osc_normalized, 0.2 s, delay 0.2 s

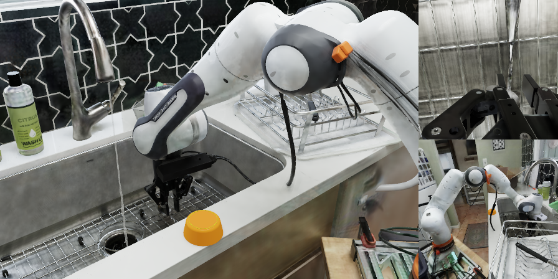R 550 -341 58, -6 8 -100, 79 61 0, 28. Camera 353 520 733, 9 -88 -46, -99 -11 0

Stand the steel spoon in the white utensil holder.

[-0.002, 0.003, -0.040, 0.009, 0.007, 0.013, 0.37]
